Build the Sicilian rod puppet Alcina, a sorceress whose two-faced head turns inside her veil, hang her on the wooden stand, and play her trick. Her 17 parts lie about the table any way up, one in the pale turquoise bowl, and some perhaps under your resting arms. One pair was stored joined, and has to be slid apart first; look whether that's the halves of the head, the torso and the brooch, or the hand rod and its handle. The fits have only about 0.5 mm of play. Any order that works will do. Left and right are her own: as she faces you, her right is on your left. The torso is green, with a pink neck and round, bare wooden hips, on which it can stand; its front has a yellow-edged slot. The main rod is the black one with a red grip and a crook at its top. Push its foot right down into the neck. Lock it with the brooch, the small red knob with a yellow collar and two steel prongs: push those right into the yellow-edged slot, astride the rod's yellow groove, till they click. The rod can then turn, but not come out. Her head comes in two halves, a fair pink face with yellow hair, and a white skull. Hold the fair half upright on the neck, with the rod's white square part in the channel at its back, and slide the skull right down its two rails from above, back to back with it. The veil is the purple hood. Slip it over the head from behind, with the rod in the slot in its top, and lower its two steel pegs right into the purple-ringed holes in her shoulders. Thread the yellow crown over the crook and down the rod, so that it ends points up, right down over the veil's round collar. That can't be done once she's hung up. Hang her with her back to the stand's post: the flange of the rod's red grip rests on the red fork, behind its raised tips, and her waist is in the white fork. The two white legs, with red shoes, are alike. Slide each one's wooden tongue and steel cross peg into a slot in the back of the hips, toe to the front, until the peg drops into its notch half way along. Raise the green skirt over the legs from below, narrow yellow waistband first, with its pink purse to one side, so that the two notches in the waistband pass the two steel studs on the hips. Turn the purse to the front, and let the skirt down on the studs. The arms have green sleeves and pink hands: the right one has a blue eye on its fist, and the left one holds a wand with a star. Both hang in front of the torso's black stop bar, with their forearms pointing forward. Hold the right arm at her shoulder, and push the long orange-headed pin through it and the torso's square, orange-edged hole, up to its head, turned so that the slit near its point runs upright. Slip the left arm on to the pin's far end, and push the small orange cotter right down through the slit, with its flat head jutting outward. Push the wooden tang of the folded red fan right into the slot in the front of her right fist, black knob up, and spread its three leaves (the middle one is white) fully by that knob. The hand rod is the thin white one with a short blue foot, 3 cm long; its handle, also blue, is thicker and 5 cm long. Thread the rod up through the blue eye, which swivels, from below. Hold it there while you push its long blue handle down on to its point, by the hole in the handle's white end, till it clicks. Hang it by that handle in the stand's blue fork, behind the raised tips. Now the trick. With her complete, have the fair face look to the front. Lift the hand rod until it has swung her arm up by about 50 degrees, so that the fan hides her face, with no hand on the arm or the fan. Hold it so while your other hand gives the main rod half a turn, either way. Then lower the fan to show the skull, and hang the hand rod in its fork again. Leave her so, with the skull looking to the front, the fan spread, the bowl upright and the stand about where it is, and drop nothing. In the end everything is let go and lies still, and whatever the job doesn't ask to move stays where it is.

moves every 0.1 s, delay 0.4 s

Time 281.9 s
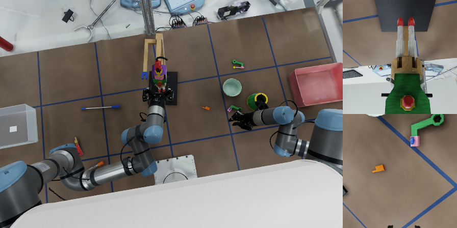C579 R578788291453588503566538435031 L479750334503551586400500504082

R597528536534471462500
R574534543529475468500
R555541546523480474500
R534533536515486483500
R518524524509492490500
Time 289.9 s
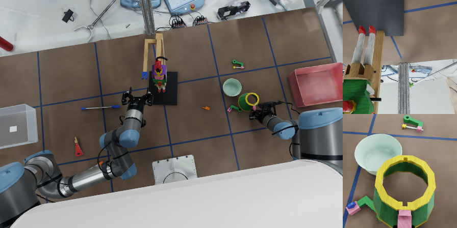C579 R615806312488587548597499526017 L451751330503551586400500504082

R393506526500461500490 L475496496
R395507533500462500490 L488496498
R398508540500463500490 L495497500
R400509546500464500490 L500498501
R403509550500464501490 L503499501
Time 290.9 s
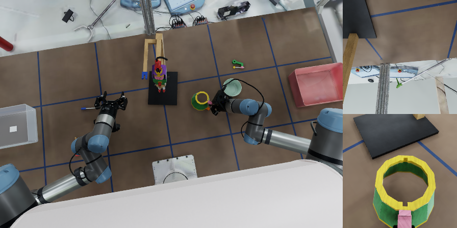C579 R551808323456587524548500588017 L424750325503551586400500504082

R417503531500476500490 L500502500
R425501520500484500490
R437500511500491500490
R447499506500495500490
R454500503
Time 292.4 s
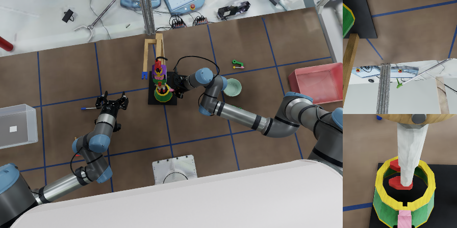C579 R497809343450587501503501600017 L425750325503551586400500504082

R499448500
R499453500
R499459499
R500470499
R500480499
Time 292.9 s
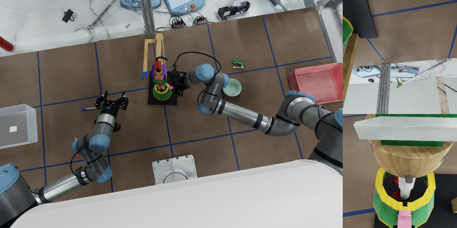C579 R496797343450587501503501600017 L425750325503551586400500504082

R500488499
R499493500
R499495500
R499497500
hold
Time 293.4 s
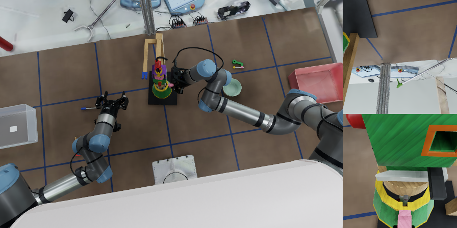C579 R496787343450587501503501600017 L425750325503551586400500504082

hold
hold
hold
hold
R500500500
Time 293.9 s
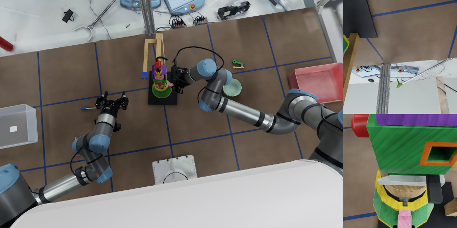C579 R496785343450587501503501600017 L425750325503551586400500504082

R500499500
R500498500
R500497500
R500496500
R500495500
R500496500
R500496500
R500496500
R500497500
R500497500
R500497500
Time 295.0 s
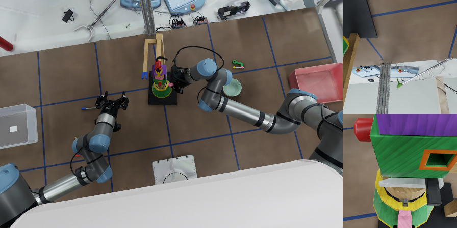C579 R496784343450587501503500600017 L425750325503551586400500504082

R501497500
R501497500
R500497500
R500498500
R500497500
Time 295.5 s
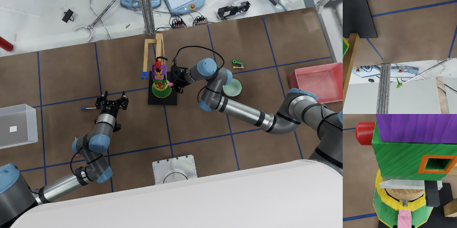C579 R496783343450587501503500600017 L425750325503551586400500504082

R500497500
R500497500
R500497500
R500497500
R500498500
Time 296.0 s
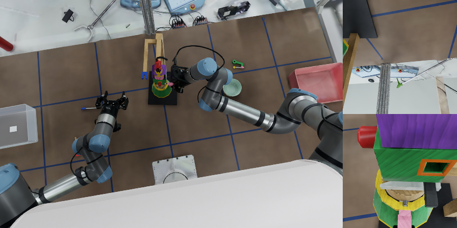C579 R496782343450587501503500600017 L425750325503551586400500504082

R500498500
R500497500
R500498500
R500497500
R500497500
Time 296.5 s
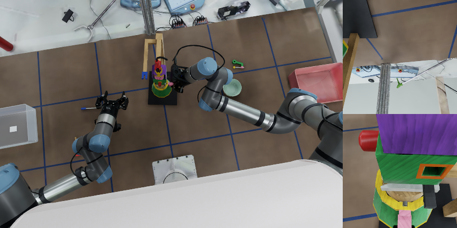C579 R496781343450587501503500600017 L425750325503551586400500504082

R500498500
R500498500
R500497500
R500498500
R500497500
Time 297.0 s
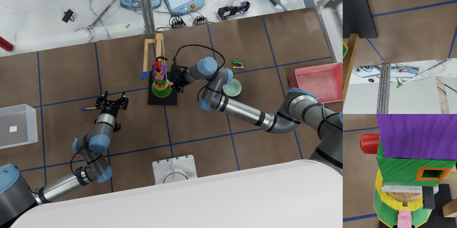C579 R496780343450587501503500600017 L425750325503551586400500504082

R500497500
R500497500
R500497500
R500497500
R500497500
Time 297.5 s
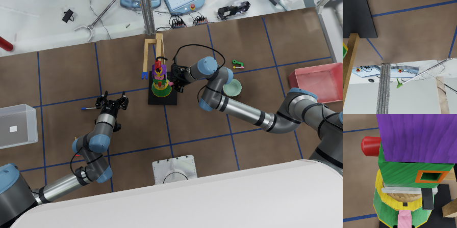C579 R496779343450587501503500600017 L425750325503551586400500504082

R500497500
R500497500
R500497500
R500496500
R500497500
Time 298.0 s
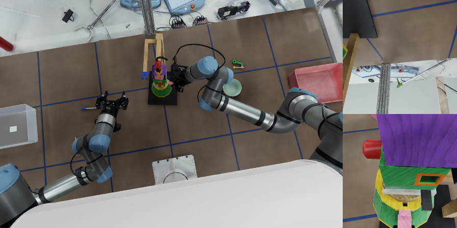C579 R496778343450587501503500600017 L425750325503551586400500504082

R500497500
R500497500
R500497500
R500497500
R500498500
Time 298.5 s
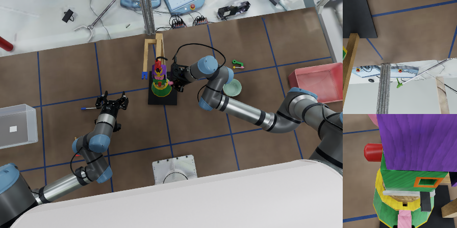C579 R496777343450587501503500600017 L425750325503551586400500504082

R500498500
hold
hold
hold
hold
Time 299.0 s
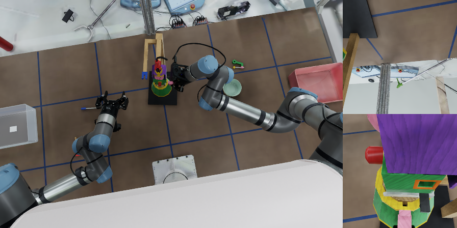C579 R496776343450587501503500600017 L425750325503551586400500504082

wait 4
R500500499500502501490
R500500498500504501490
R500499497500505501490
R501501496499506501490
R500501495499506501490
R500502495499506500490
R500502495499506500490
R500502495500507500490
R501502495500507499490
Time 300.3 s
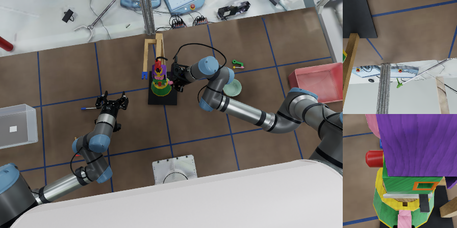C579 R495775343449586503507500600017 L425750325503551586400500504082

R501502495500507499490
R501502495500507499490
R500503495500507500490
R500503495500507500490
R500503495499507500490
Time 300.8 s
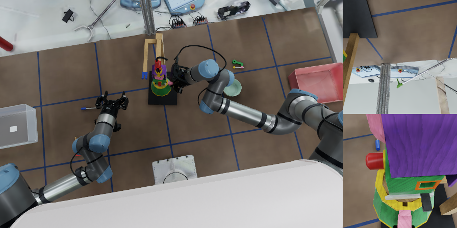C579 R495775342449586506513501599017 L425750325503551586400500504082

R500503495499507500490
R500502495499507499490
R500502495500507499490
R500502495500507499490
R500502495500507499490
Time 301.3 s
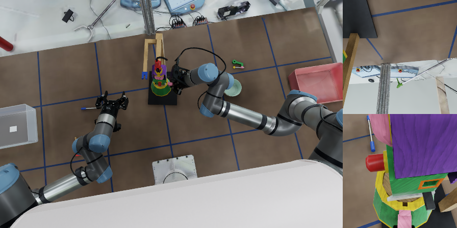C579 R495775341450586510521501598017 L425750325503551586400500504082

R500503495500507500490
R500503495500507500490
R500503495500507500490
R500502495500507499490
R500502495499507499490
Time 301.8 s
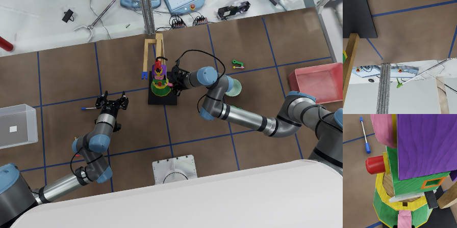C579 R495775340451586514528501596017 L425750325503551586400500504082

R500502495499507499490
R499502496499506499490
R499502496500506500490
R499502496500506500490
R498502495500507500490
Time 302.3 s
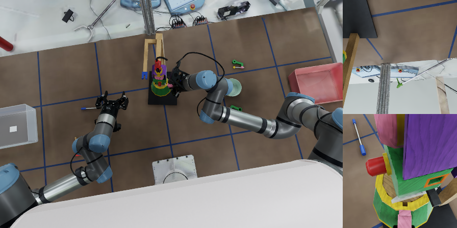C579 R495775338452586517535501594017 L425750325503551586400500504082

R499502495500507500490
R499502495500507499490
R499502495500507499490
R500502495500507499490
R499502495500507500490
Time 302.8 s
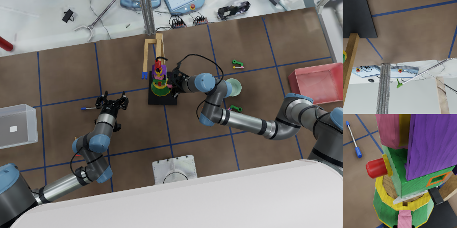C579 R494775337453586520541501591017 L425750325503551586400500504082

R498501496500507500490
R498501496500507500490
R498501496500507500490
R498501496500507500490
R498501496500507499490
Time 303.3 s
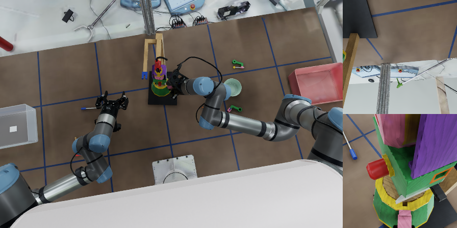C579 R494775336455586524548501588017 L425750325503551586400500504082

R498501496500506499490
R498501496500507499490
R498502496500507500490
R498502496500507500490
R498502496499507500490
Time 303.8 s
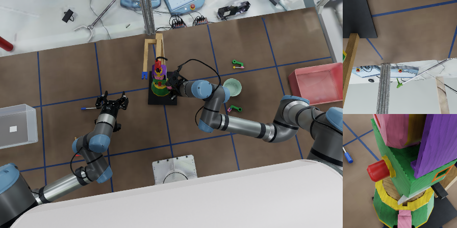C579 R493775336457586527554501584017 L425750325503551586400500504082

R498501496499507500490
R498501496499507499490
R498501496500507499490
R498501496500507499490
R498501496500507499490
